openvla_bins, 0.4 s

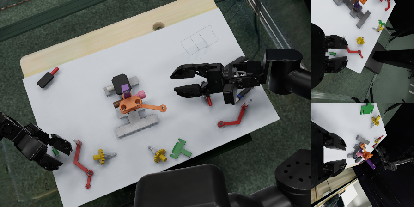R 68 -68 1013, -94 10 34, -27 -82 -50, 37. L -294 172 966, 44 50 74, -57 80 -21, 29. Camera 1046, 1 -28 -96

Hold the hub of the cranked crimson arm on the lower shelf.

128 128 128 128 128 128 114 133 129 132 129 126 132 93
